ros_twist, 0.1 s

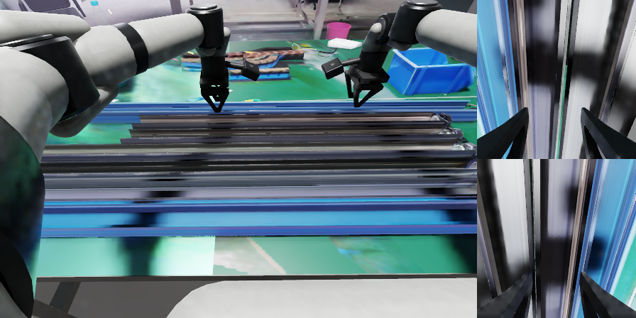R 631 -254 115, 5 0 -100, 100 3 5, 42. L 620 121 117, 6 0 -100, -100 -4 -6, 46. Base. Camera 65 61 463, 70 1 -71, -1 -100 -2

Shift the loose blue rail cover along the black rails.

right_twist: {linear: {x: 0.000, y: 0.000, z: 0.000}, angular: {x: 0.00, y: 0.00, z: 0.00}}
right_gripper: {position: 0.042}
left_twist: {linear: {x: 0.000, y: 0.000, z: 0.000}, angular: {x: 0.00, y: 0.00, z: 0.00}}
left_gripper: {position: 0.046}
cmd_vel: {linear: {x: 0.049, y: -0.001}, angular: {z: 0.00}}
